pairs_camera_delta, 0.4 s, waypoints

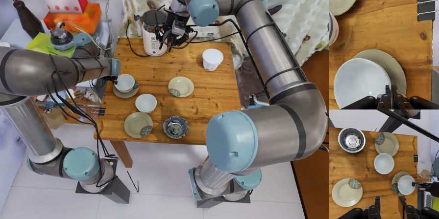R 4 -256 831, -30 47 83, -95 -20 -23, 33. L -281 -156 1154, 29 50 82, -96 10 27, 4. Camera 981, 1 -51 -86

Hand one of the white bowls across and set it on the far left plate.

R: position x=+0 y=+0 z=+0 grip=-1 | L: position x=+0 y=+3 z=+5 rotation rx=-0.1 ry=-0.1 rz=+0.1 grip=-4
